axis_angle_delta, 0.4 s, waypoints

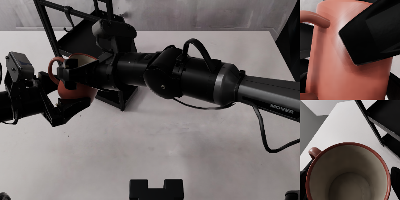R 261 123 273, 50 74 -45, 53 -67 -52, 100. L 244 150 229, 54 -78 -31, -79 -60 13, 85. Camera -102 -19 638, 62 0 -79, 1 -100 0

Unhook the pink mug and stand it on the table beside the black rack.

right position: 0.1 0.2 0.0; rotation: 0.89 0.31 0.33 0.4; gripper: 5.9
left position: 0.0 0.0 0.0; rotation: -0.14 0.37 -0.92 0.2; gripper: 5.5
